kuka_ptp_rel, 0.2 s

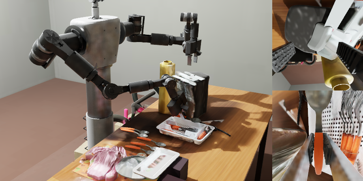R joints -45 109 42 -51 25 68 53, 533 158 77, 26 37 -89, -1 -92 -38, 15. L joints 6 54 129 103 82 137 -67, 459 398 352, -1 -2 -100, -1 -100 2, 80. Camera 1299 -1473 894, -53 78 -34, 83 56 0

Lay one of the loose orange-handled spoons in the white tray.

R: PTP_REL {A1 -0.30, A2 0.45, A3 0.01, A4 2.16, A5 -0.21, A6 -1.96, A7 -0.65}
R: GRIP(0.0)
